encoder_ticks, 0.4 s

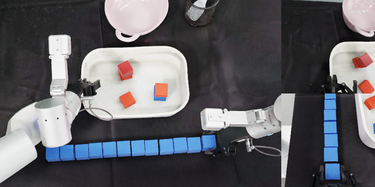R joints 81 57 -118 -91 41 3 38, 360 -164 29, -1 58 -81, 100 1 0, 39. L joints -57 42 84 -96 -104 13 48, 515 139 67, 64 -14 -76, -4 -99 15, 4. Camera 91 22 1110, 35 -2 -94, -6 -100 0
2972,2700,707,1009,2515,2083,2476,39,1397,2526,3008,953,864,2193,2597,4

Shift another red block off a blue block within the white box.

3087,2662,743,936,2546,2311,2515,40,1397,2526,3008,953,864,2193,2597,0
